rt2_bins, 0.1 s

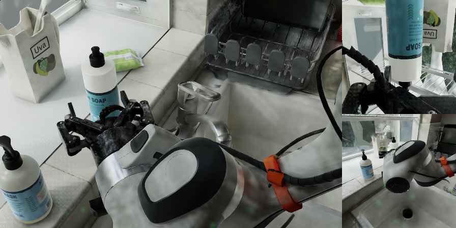R 730 159 145, 78 -62 -2, 62 78 3, 87. Camera 379 522 569, 35 -64 -68, -87 -49 0

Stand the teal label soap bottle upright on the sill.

0 128 128 127 129 128 127 0
